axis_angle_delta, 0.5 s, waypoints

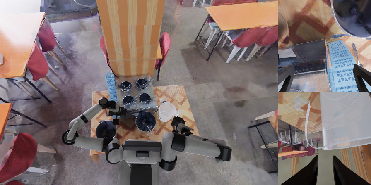R 328 -293 213, 77 0 -63, 12 98 15, 22. L 307 188 268, 1 1 -100, -2 100 1, 89. Camera -121 23 1398, 50 0 -87, 4 -100 2

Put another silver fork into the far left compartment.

right position: -12.0 -6.2 -15.1; rotation: -0.32 0.50 0.80 32.8; gripper: 2.3
